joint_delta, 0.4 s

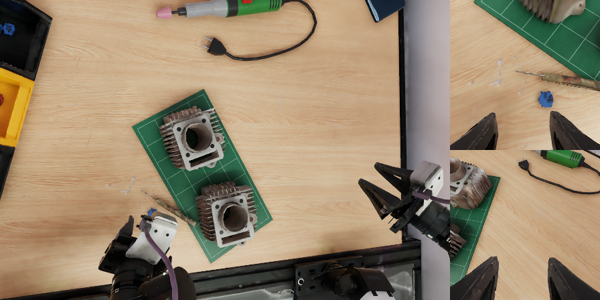R joints -11 54 50 -48 -36 -38, 255 -253 220, 60 48 -64, 63 -78 1, 41. L joints -56 54 25 -30 -20 -27, 172 146 77, 55 -20 -81, -41 -91 -5, 41. Camera 306 207 714, 0 -33 -94, -2 -94 33

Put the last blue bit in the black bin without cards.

R500500500500500500501 L480527459595534525500
